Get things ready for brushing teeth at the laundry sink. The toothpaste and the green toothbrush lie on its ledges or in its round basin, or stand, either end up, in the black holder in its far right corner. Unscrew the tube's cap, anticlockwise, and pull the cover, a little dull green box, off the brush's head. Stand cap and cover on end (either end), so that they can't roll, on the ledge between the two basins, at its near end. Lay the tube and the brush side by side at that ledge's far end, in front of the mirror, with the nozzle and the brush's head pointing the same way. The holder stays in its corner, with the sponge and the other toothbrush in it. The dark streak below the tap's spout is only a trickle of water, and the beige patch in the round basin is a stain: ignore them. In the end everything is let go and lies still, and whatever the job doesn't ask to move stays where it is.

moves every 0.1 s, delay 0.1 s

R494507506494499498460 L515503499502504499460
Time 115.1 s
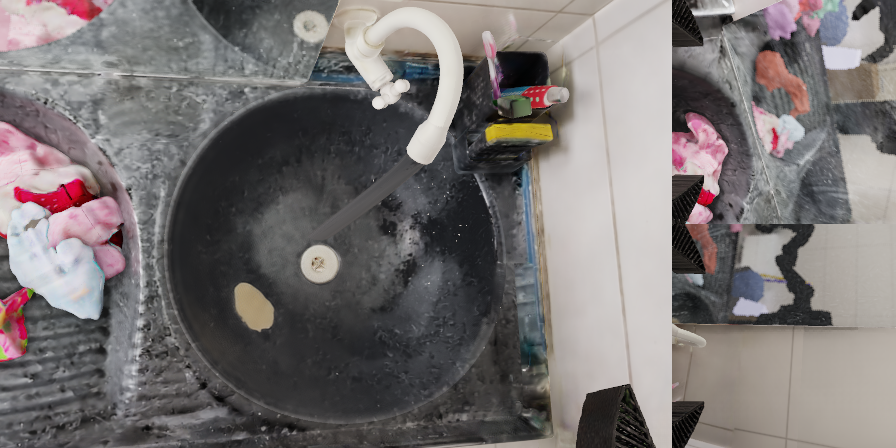C576 R558556246481526595598499520106e593562111 L393627266529560575594498466105e389616148

R489513512487497495460 L530506498503507497460
R491511511489497496460 L525508497501506497460
R493513512489497496460 L526507497502506498472
R492517514487496494472 L532507497503507498487
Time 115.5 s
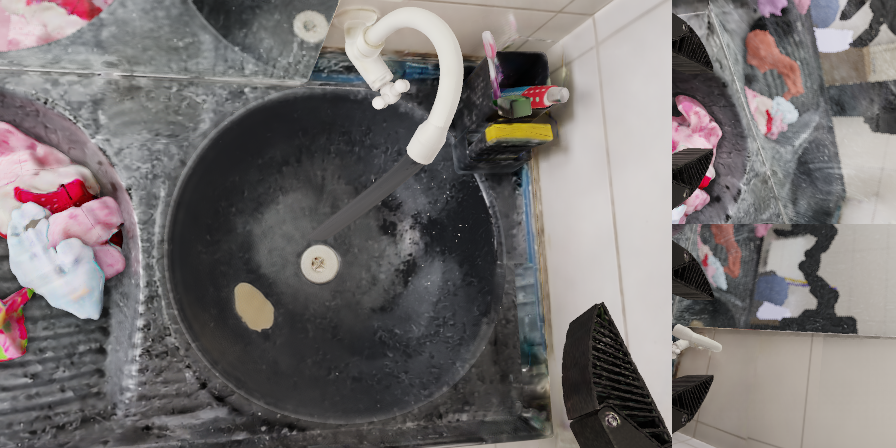C576 R555560250480539590597496523063e594549116 L402628266536556575591497459065e391618146

R494513511490497495482 L526507497502506498494
R496515511489496495493 L525507497502506498500
R497518515487495494500 L532508496503507498500
R498514512490496496500e495469525 L526507496502506498500
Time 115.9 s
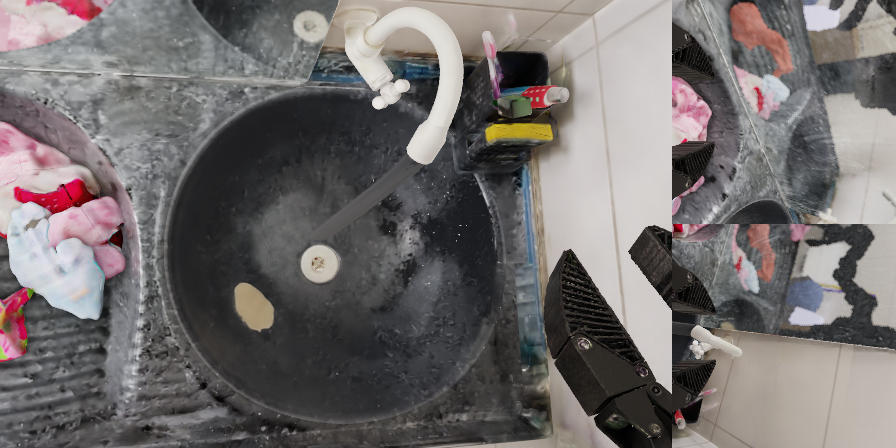C576 R553566255480554581595492530041e594534126 L413631265544551574587497450056e394621144

R500516512490496495500e495472527 L526507495501506498500
R504520516488495492500 L531507495502507498500
R501517513491496495500 L525506496502505499500
R502517513491495495500 L526507496502505499500
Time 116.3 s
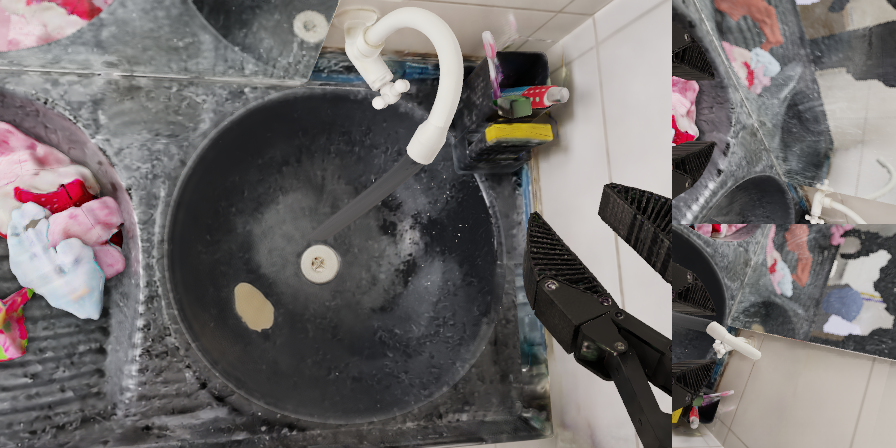C576 R553572260480567571592488537041e593522139 L424633264551548571582497443056e397623141

R506521516489493492500 L532508495503507499500
R504517513491496495500 L526507495502505499500
R506518513491495495500 L526507494502505499500
R511522517490493492500 L532507494503506499500
